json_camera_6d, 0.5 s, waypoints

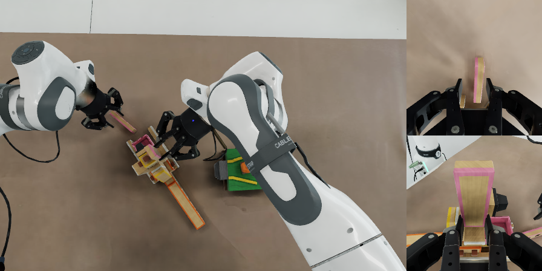R -111 41 672, -72 55 43, -56 -82 12, 31. L -280 -52 832, 19 32 93, 61 -78 14, 45. Camera 864, 2 -15 -99
{"right": {"position": [-0.111, 0.041, 0.672], "rotation": [-0.417, 0.152, -0.896, -0.558, -0.821, 0.121], "gripper": 0.031}, "left": {"position": [-0.280, -0.052, 0.832], "rotation": [-0.767, -0.539, 0.348, 0.612, -0.778, 0.145], "gripper": 0.045}}

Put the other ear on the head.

{"right": {"position": [-0.110, 0.041, 0.672], "rotation": [-0.417, 0.152, -0.896, -0.559, -0.821, 0.121], "gripper": 0.000}, "left": {"position": [-0.276, -0.058, 0.840], "rotation": [-0.748, -0.574, 0.333, 0.639, -0.758, 0.129], "gripper": 0.045}}
